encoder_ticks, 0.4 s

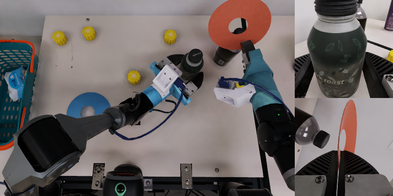R joints 0 66 -31 -1 -14 -114, 383 -277 365, 96 2 -28, 24 45 86, 2. L joints -50 125 -63 1 -47 -1, 383 -158 238, 64 -75 -17, -76 -65 0, 65. Camera 110 -29 841, 27 1 -96, 1 -100 -1
2043,2798,1694,2034,1890,751,2,1475,3466,1331,2061,1515,2035,65

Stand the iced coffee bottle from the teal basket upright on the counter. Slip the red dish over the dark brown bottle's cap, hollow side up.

2041,2814,1714,2049,1859,733,0,1511,3409,1563,2053,1343,2036,24
